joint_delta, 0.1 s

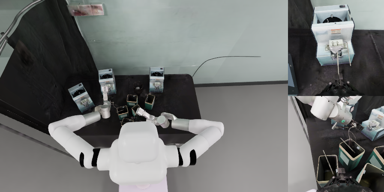R joints 63 54 -99 -122 57 11 -5, 325 43 160, 31 82 -47, 94 -34 4, 0. L joints -70 52 105 -99 -98 -6 51, 543 254 97, 81 9 -58, 11 -99 -1, 2. Camera -128 -20 1319, 48 -2 -88, -1 -100 1

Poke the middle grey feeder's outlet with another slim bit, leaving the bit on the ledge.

R507492500489507527495500 L510490497507500477515498
